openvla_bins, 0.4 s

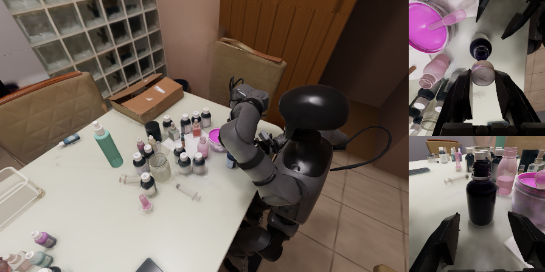R 160 73 771, -95 29 -7, -26 -69 67, 59. L 110 5 684, 1 70 71, 71 50 -50, 26. Camera 654, 0 -70 -72

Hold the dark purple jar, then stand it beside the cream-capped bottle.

115 130 127 128 127 128 192 129 140 137 128 128 128 0
